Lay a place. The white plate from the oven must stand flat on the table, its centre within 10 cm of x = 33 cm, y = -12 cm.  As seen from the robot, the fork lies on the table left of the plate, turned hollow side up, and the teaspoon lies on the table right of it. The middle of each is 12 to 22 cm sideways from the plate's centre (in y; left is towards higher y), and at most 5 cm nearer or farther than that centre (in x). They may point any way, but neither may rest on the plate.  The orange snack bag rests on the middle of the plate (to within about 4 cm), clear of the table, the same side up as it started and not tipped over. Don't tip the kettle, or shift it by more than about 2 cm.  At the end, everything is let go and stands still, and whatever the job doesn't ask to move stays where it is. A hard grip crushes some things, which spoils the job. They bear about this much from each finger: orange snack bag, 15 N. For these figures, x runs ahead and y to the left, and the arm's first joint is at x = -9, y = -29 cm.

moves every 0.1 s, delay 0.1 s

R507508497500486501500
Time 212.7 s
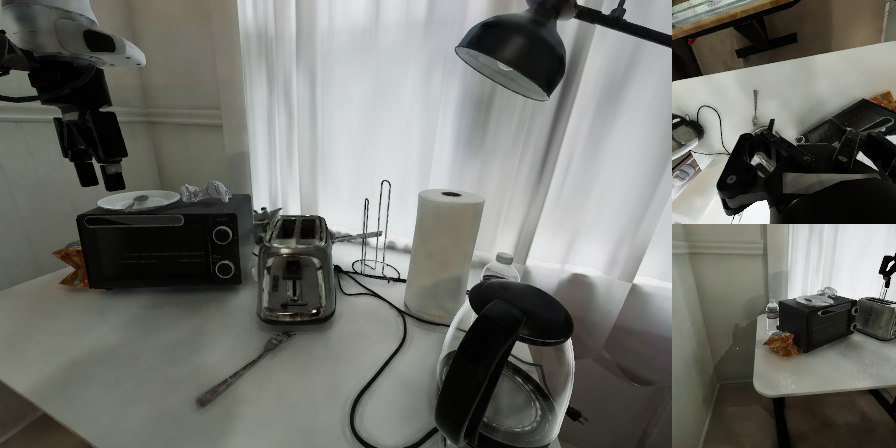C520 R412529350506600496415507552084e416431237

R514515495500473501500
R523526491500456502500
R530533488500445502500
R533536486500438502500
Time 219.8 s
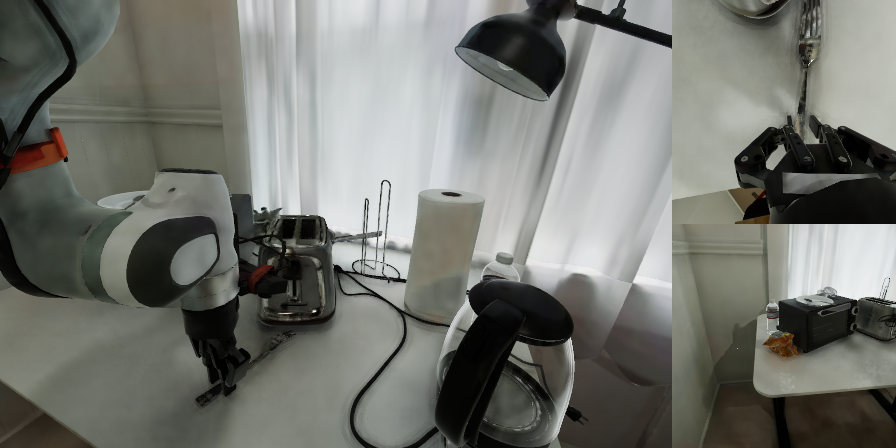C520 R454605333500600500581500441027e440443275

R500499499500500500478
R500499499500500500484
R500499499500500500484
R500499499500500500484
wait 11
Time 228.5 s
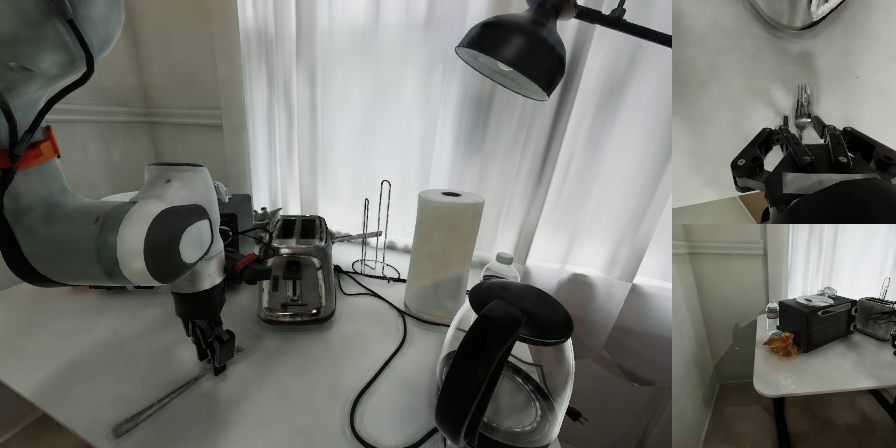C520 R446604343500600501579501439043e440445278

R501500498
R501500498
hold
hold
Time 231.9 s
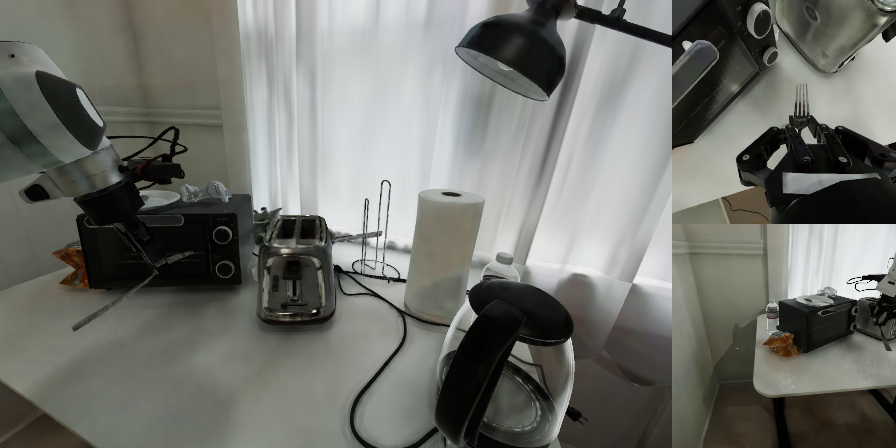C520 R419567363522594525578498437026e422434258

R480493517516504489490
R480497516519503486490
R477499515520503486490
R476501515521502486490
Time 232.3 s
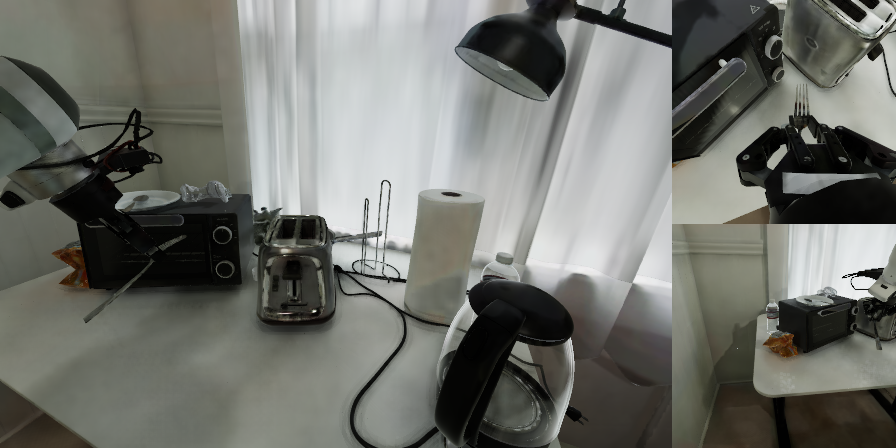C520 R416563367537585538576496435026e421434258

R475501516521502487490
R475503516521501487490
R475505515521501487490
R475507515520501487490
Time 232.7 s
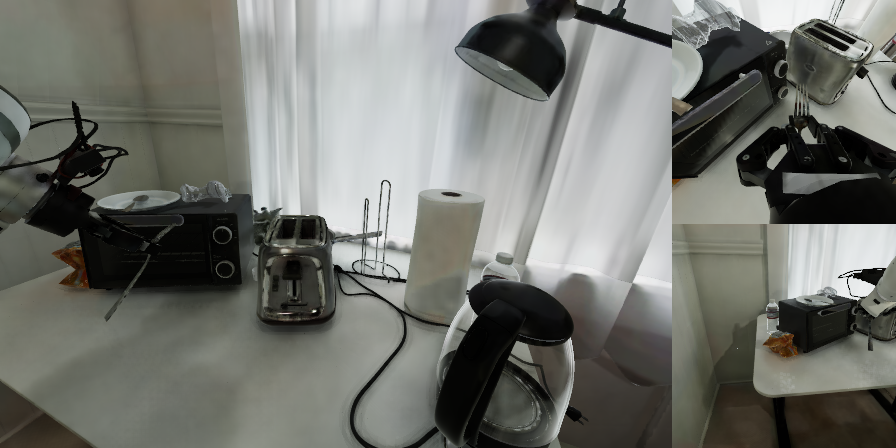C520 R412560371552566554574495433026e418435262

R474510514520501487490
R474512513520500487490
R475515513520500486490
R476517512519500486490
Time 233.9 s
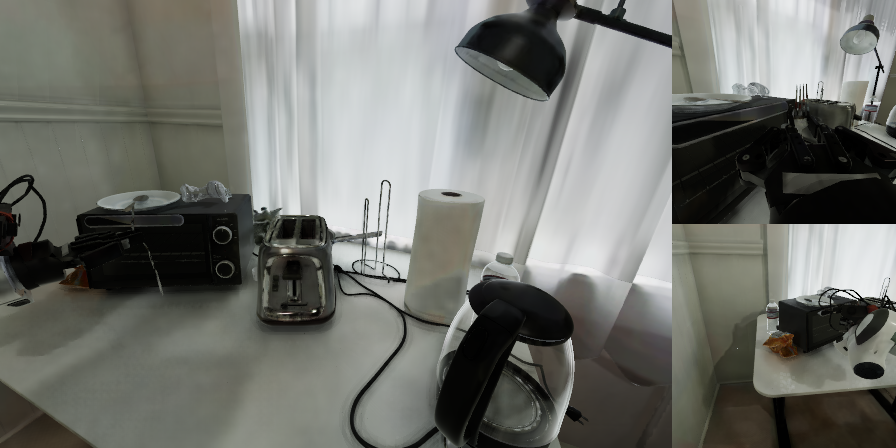C520 R400557379570488570571498429026e401462296

R473529496510499492490
R469531487504498498490
R467530480
R466530473498498504490
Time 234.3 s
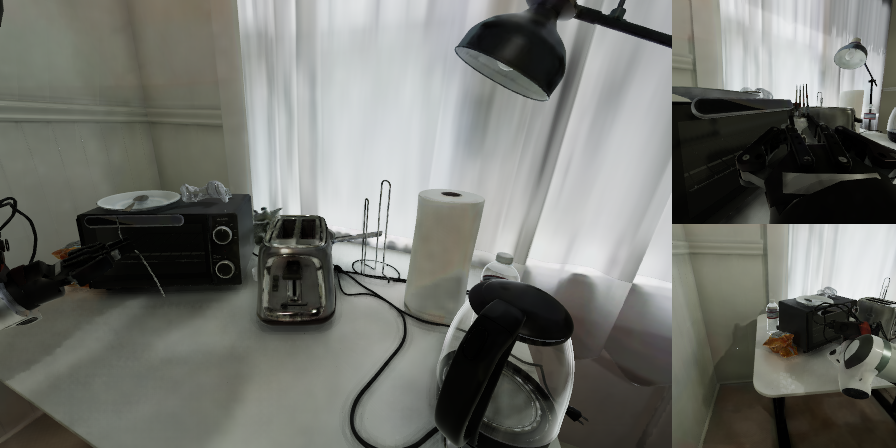C520 R394561378568475569570499429026e393474302

R466531467497499505490
R467535465493500509490
R469539465490500511490
R478535473491500510490
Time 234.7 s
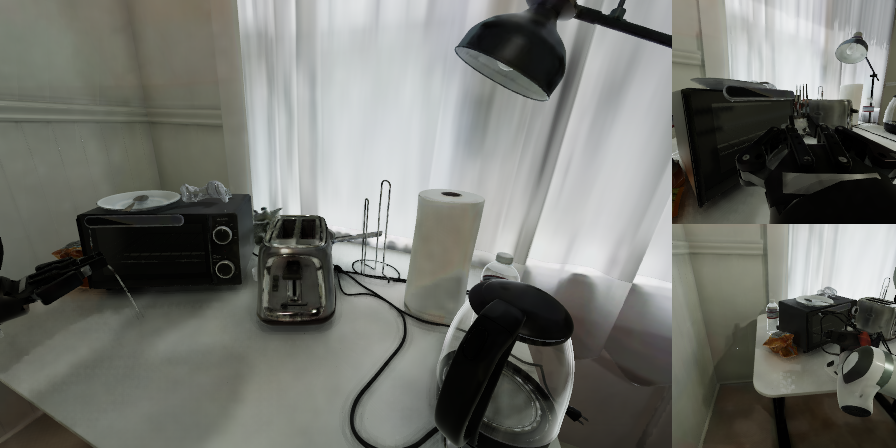C520 R384567370569481570571499430026e389477301

R481541476488500513490
R483549476485500516490
R487549480486500516490
R487560479482500519490
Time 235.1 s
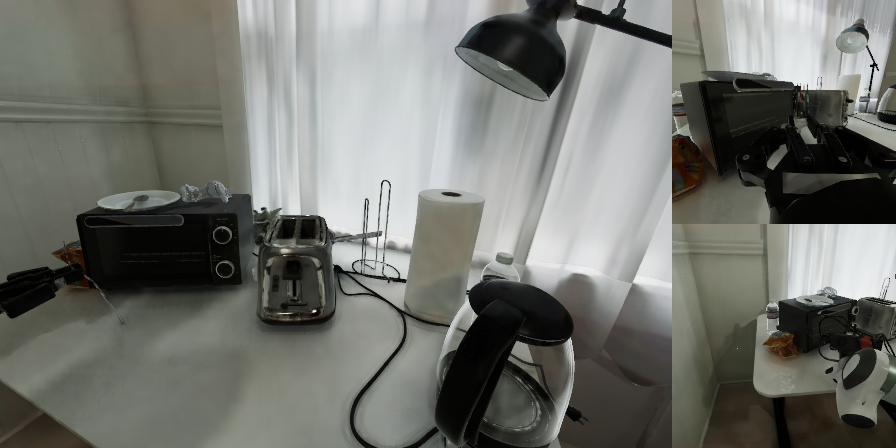C520 R378570365570490571571499430026e388476300

R489569479479500521490
R494566480481500519490
R497562480481500518490
R498555480483500516490
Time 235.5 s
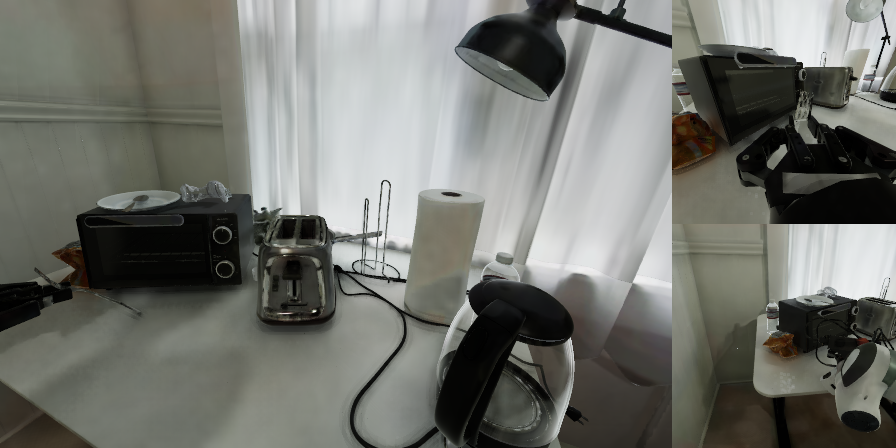C520 R373580362570510571572500430026e390475301

R496550480484500516490
R497541481486500513490
R497536481488500511490
R498532482490500509490
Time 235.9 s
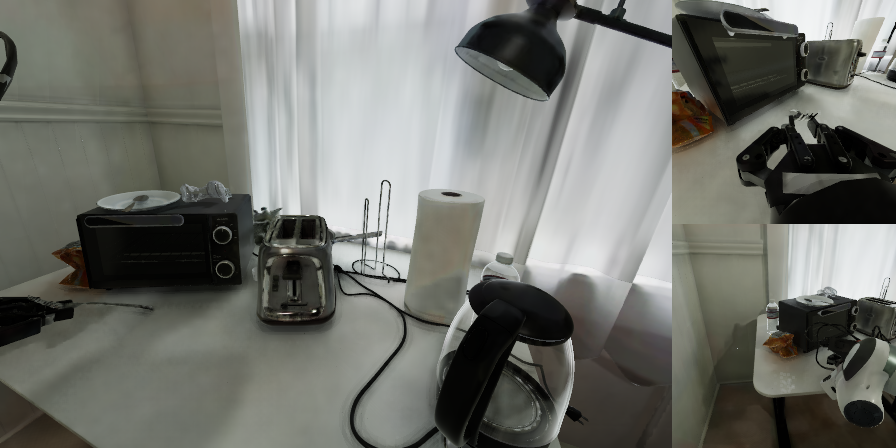C520 R372589361567526569571500430026e394474302

R498530482491500508490
R498529483492500507490
R498529483492500507490
R498529483492500507490
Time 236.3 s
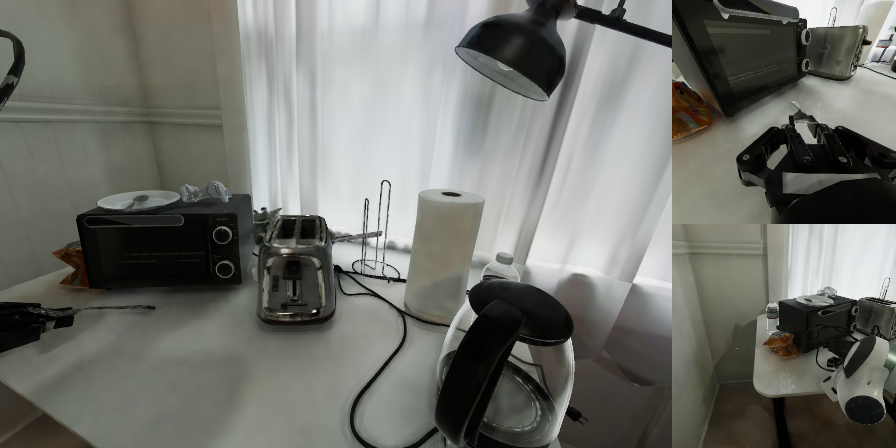C520 R372593360566532568572501430026e395474303

R497529483492500507490
R498526483492501506490
R498524484493501505490
R499522484494501504490
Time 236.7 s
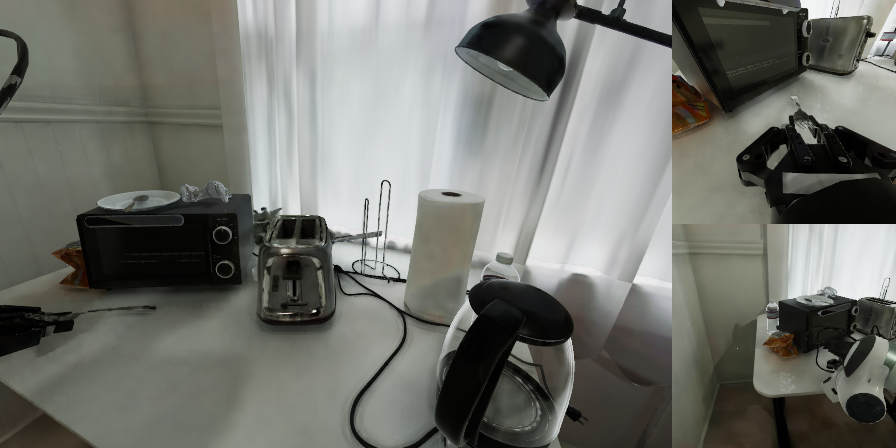C520 R371595359565535567572501430025e396474303

R499521484494500504490
R499521484494500504490
R499521484494500504490
R499518487496501503490
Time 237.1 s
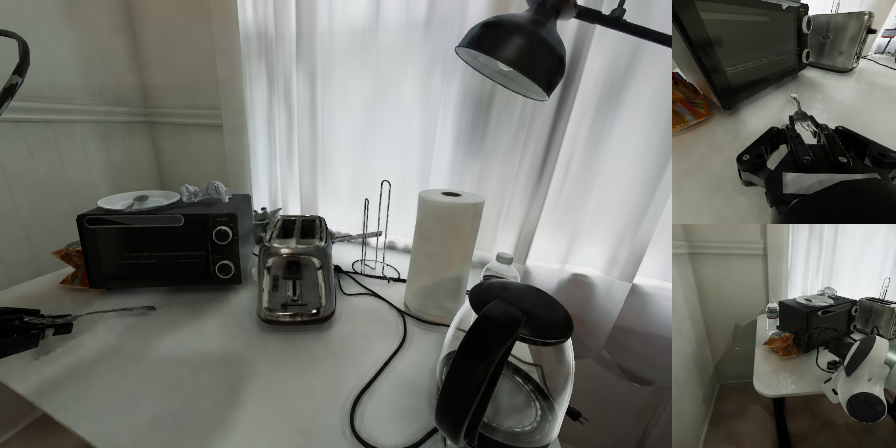C520 R371597358565538567572500430025e396474303

R500512491498501502490
R500508495
R500504498
hold
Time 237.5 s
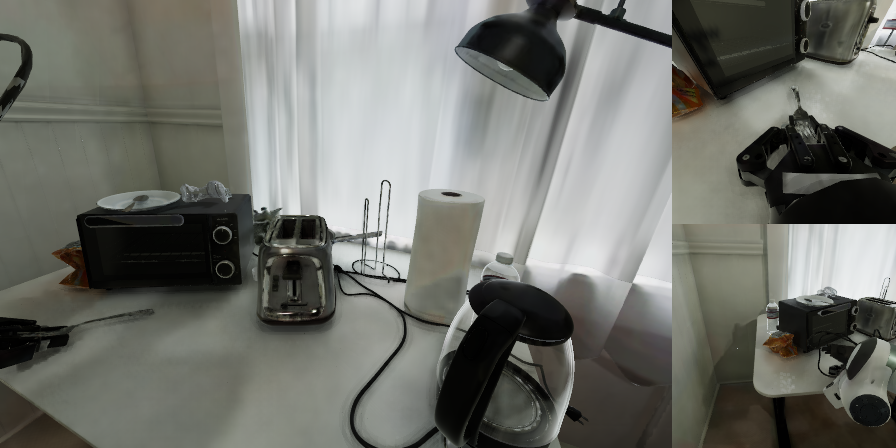C520 R371601355564541565571499430025e396475304

R500499502
R500498502
R499497502
R499497502
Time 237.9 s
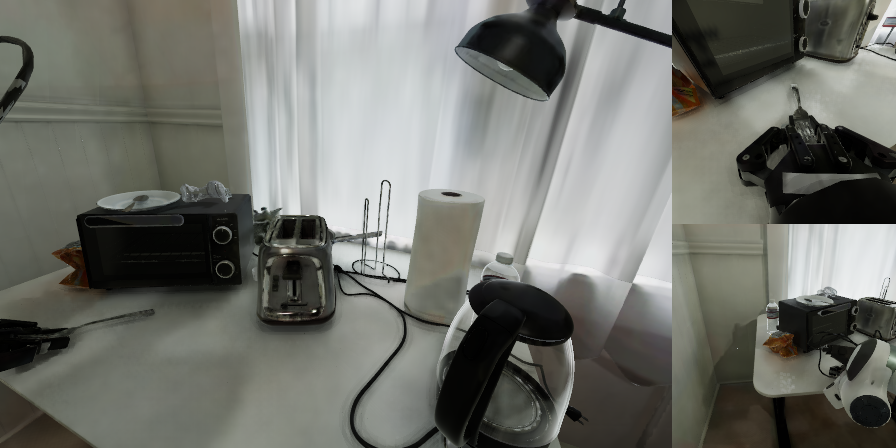C520 R371601355564541564571500429025e396475304

R498497502
R498497502
R498497502
R499497502
R499497502
R500497502
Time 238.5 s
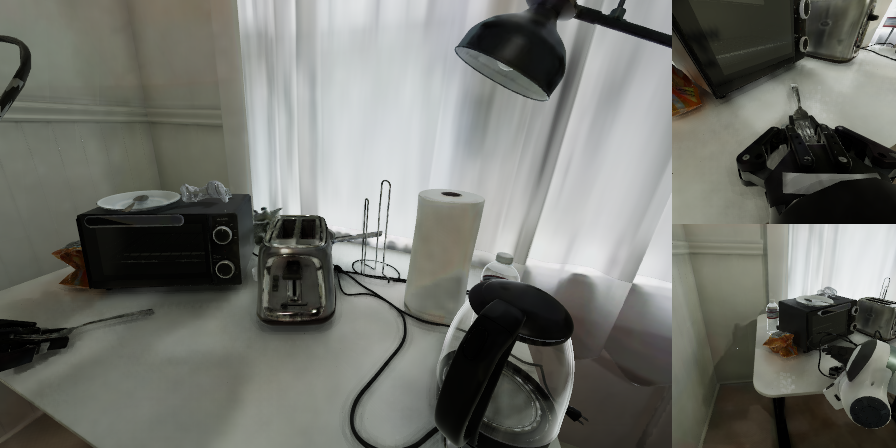C520 R371601355564541565571500430025e396475304

R501497501
R501498501
R501498500
R501498500
R500498500
R500498500
R500498500
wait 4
R501499499499500499516
R501499500499499499516
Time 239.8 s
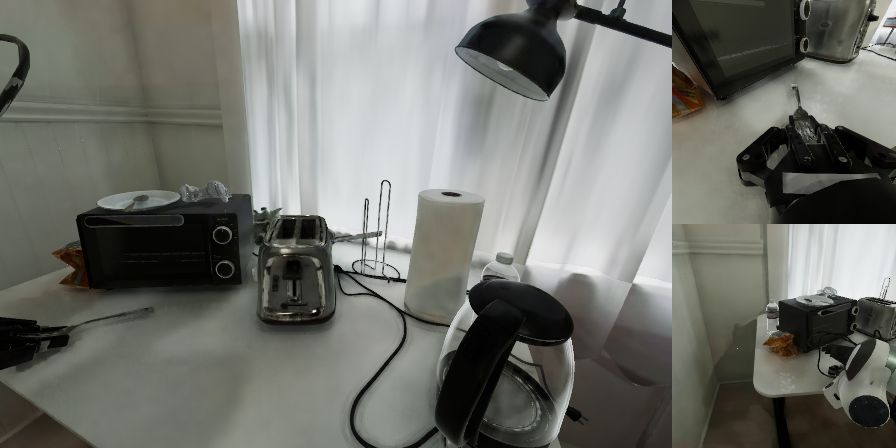C520 R371601355564541565571500430025e396475304

R501499500499499499516
R501500500500499500509
hold
hold
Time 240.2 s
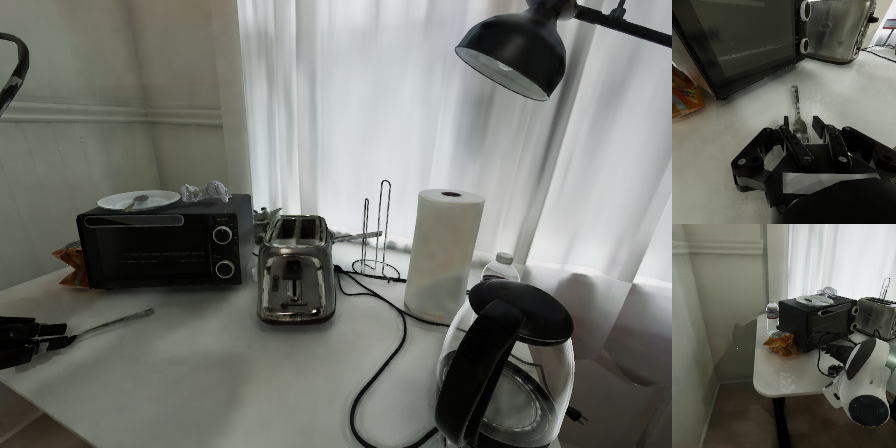C520 R371601356564541565571500430041e396475303

hold
hold
hold
hold
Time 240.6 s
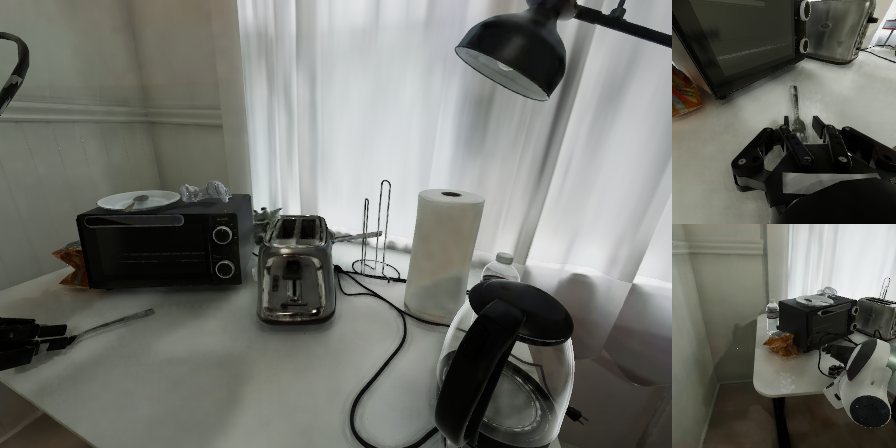C520 R371601355564541565571499430041e396474303

hold
R496485498495500505500
R494470496490500510500
R494450497485506519506
R498433500482512526506
R504420509482522533518
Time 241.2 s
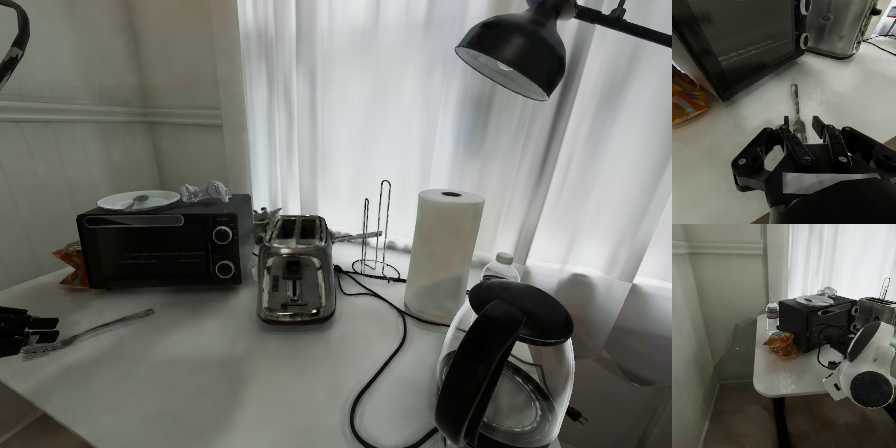C520 R368594354561553559569501427043e402466299

R508415515483528537513
R508415520484533540523
R506418523485535541515
R502425531485536541524
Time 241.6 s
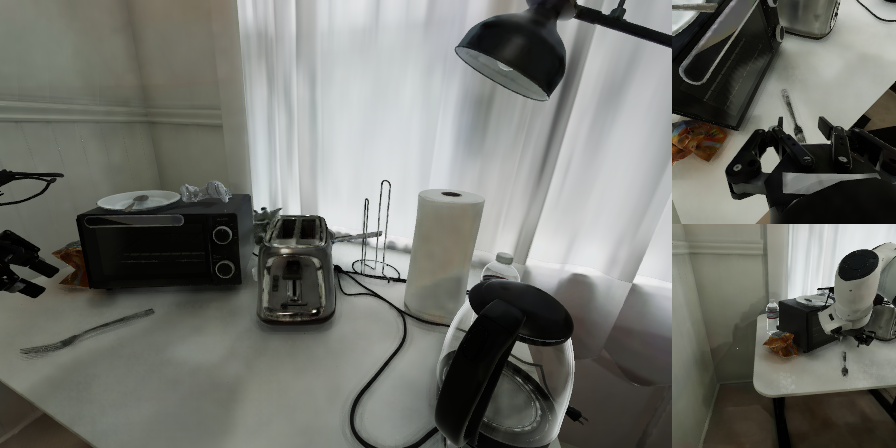C520 R371570358550582528541507409062e418447284

R499431538485536541517
R497441547492540535512
R496449555497545528500
R496459561501550520500
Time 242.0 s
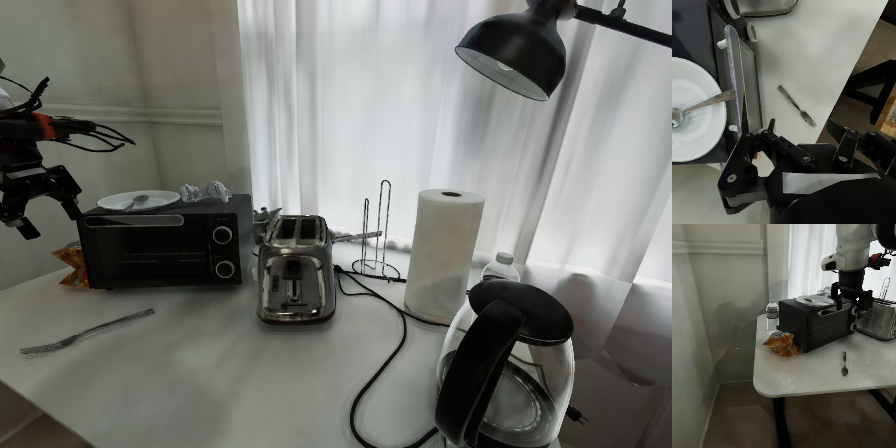C520 R374550368523597504499505400083e425441276

R496467564501554515500
R496475571501557513500
R496482576500558513500
R497487575500555512500
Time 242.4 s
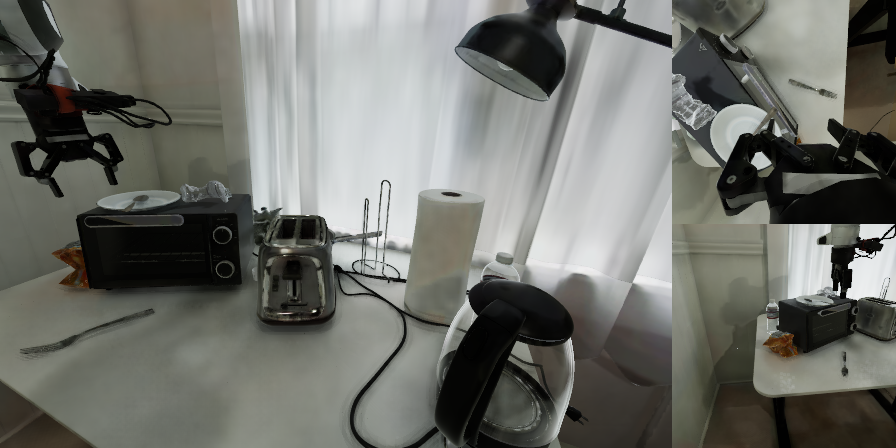C520 R376537386511599503447509416084e426445282

R498492571499551511500
R497496558498540510500
R497499546497531508500
R496502529497520507500
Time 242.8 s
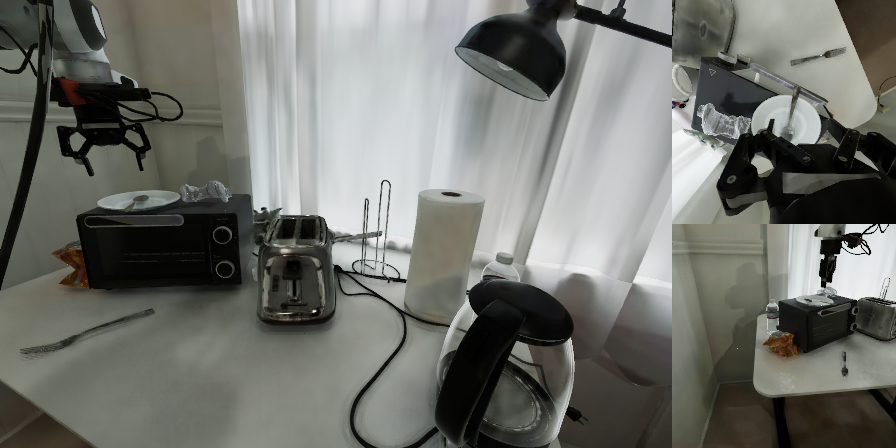C520 R377533405505600504414506449084e425455293

R497504517496512505500
R498505509496507504500
R499505505496504503500
R500506504496503503500
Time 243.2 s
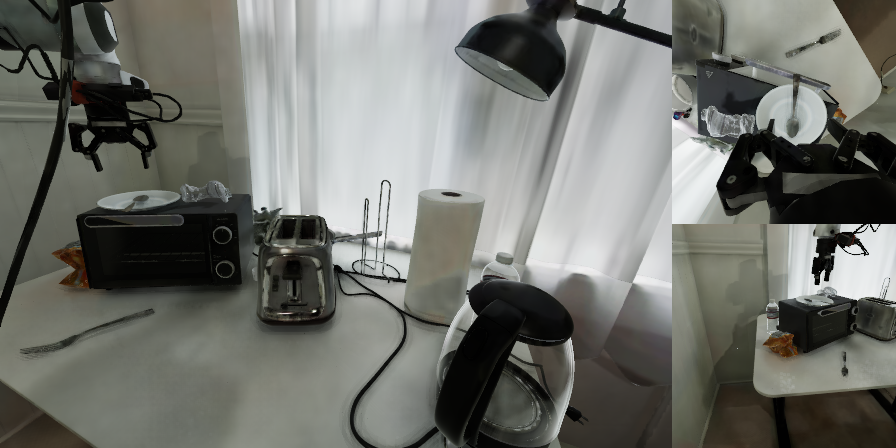C520 R376532410502600503409503460084e423459298

R501506503496502503500
R501506503497502502500
R501505503
R500503502
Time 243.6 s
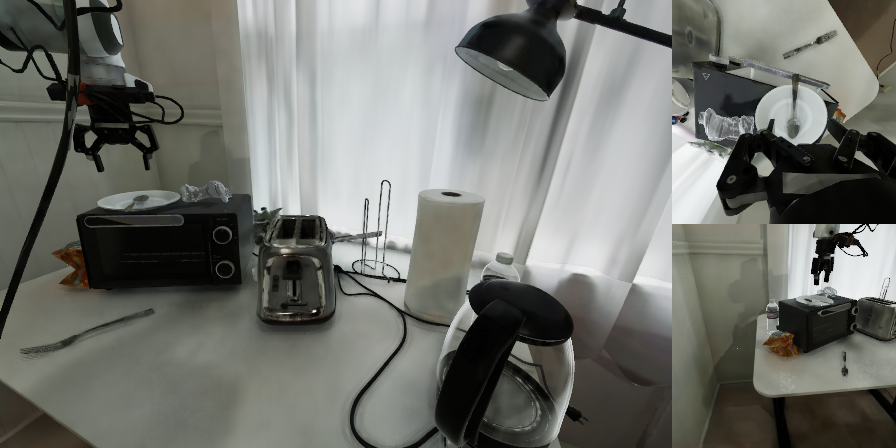C520 R376533410501600500408501462084e423461299

hold
R500498499
R500497499
R501498499
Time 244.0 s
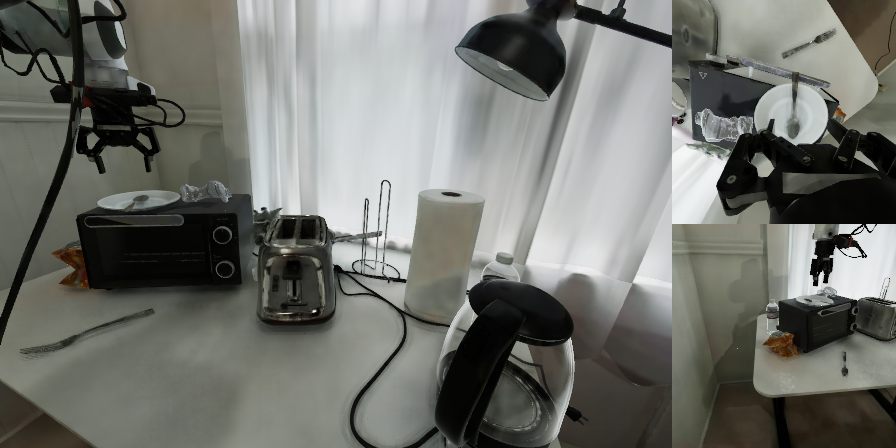C520 R376534411500600500407500462084e423463301

R502499498
R502500498
R502500498
R502500498
R502500498
R503513498500500500472
R503525498500499500472
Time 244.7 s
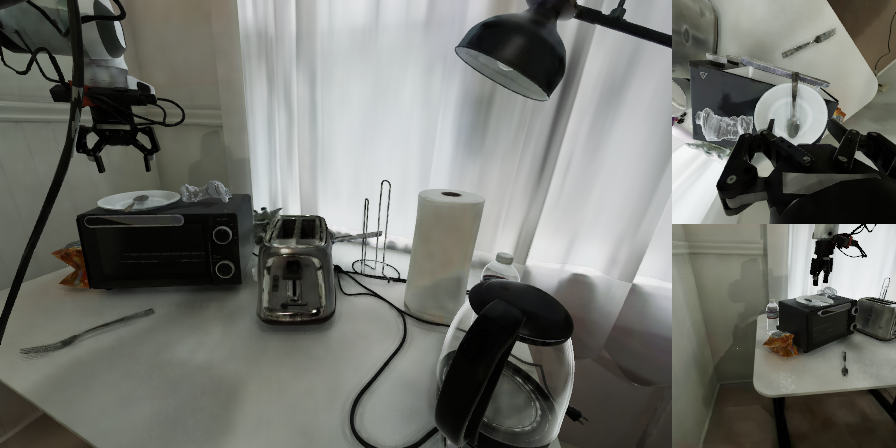C520 R376534411500600500407500462083e423463301

R503527498501499500474
R502529500501499501460
R501526501502500501465
R501523502502500501474
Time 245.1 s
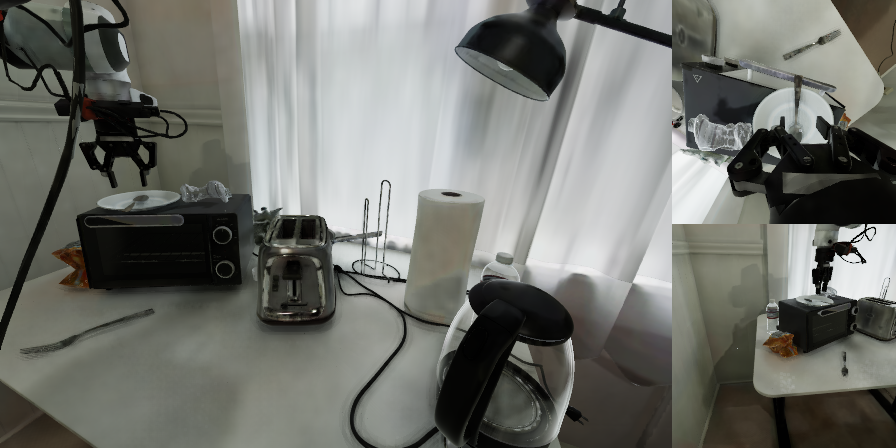C520 R377541410501600498408500462048e423463301

R499521502502500501484
R499518503502500501494
R498514503
R497513504
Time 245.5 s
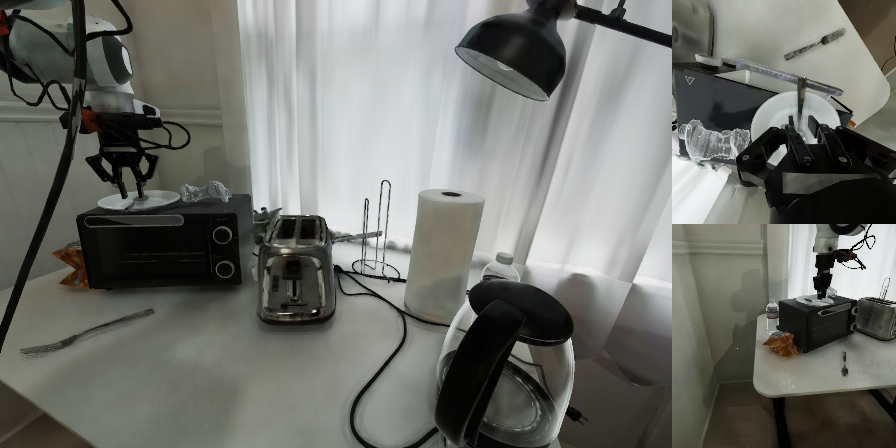C520 R378546409502600498408501461027e424463301

R497513504
R497513505
R497513505
R497512505
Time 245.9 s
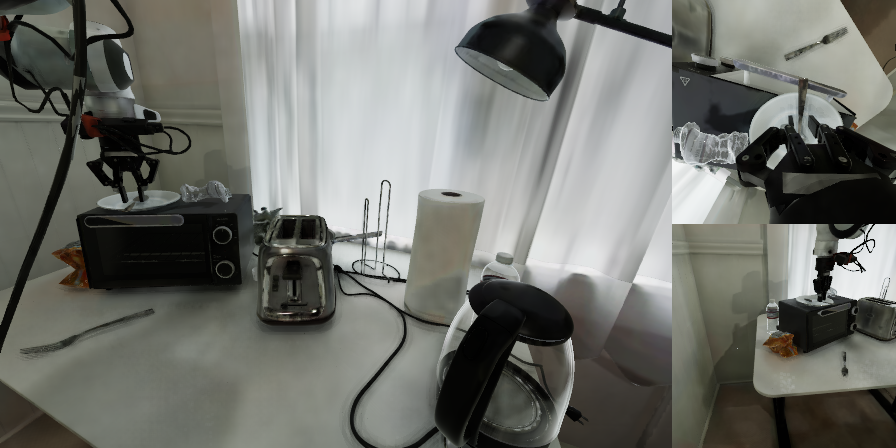C520 R378548409502600498408501461027e424463301

R497510505
R497507505
R497506505
R496505506
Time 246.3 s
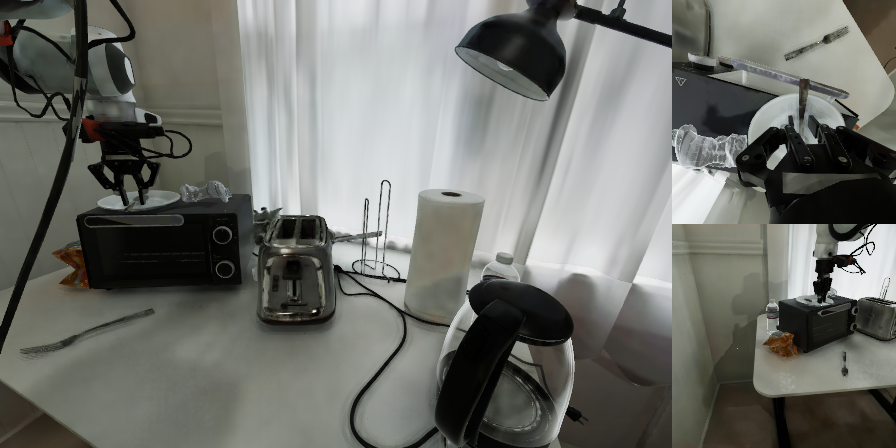C520 R378550409501600498408501461027e424463301

R497504504
R498503503
R499502502
hold
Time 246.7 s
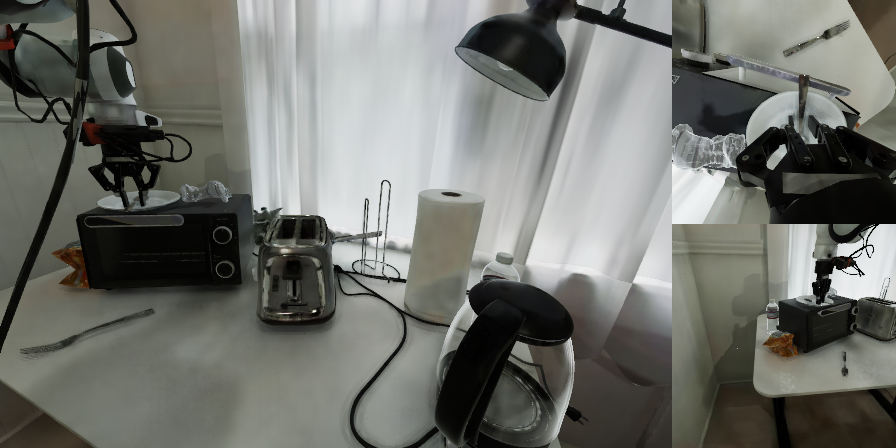C520 R377551410500600500408500462027e424464301

hold
hold
hold
hold
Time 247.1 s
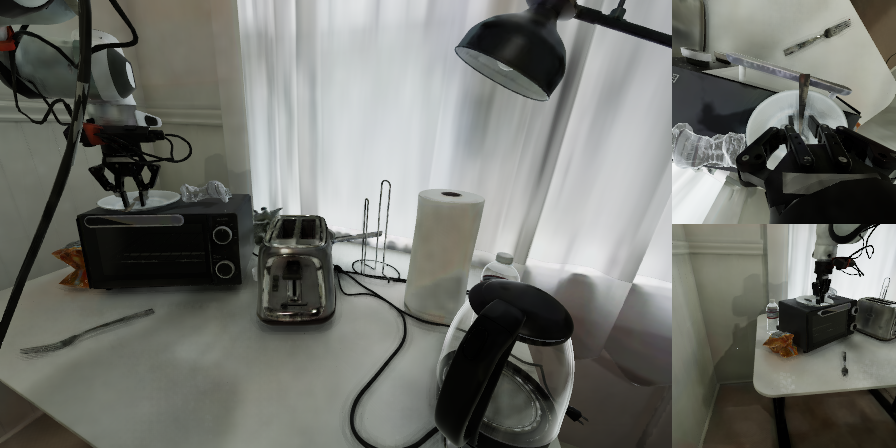C520 R377551410500600500408500462027e425464302

hold
R500500500500500500472
R500500500500500500472
R500500500500500500475
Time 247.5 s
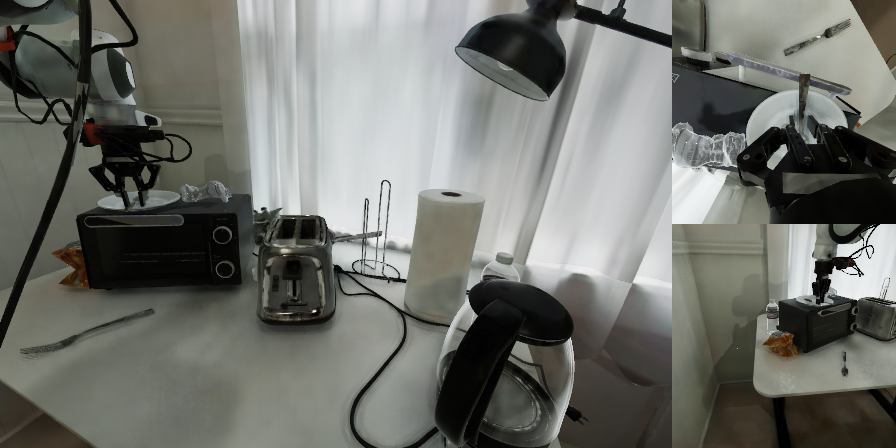C520 R377551410500600500408500462020e425464302

R500500500500500500485
R500500500500500500493
R500500500500500500493
R500500500500500500493
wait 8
R503484497
R506468494
R523459478500502500493
